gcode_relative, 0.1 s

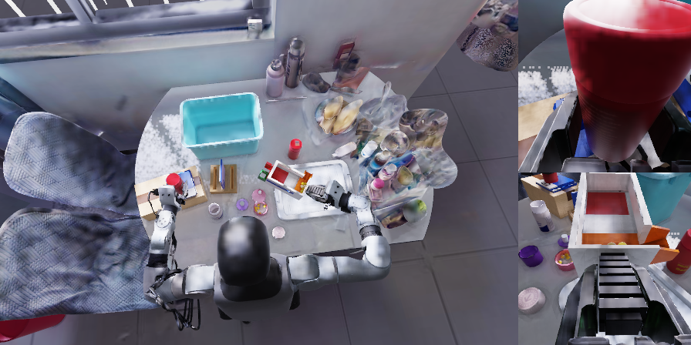R 261 -215 167, 48 81 -35, 86 -52 -1, 22. L 340 246 135, 95 -17 -26, -17 -98 1, 47. Camera -21 -20 1068, 37 -2 -93, -8 -100 -1

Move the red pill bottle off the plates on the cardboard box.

T1 G91 G1 X0.0 Y0.0 Z0.0 A0.0 B0.0 C0.0 S0.0
T2 G91 G1 X-0.3 Y1.9 Z1.5 A0.0 B0.0 C0.0 S2.9
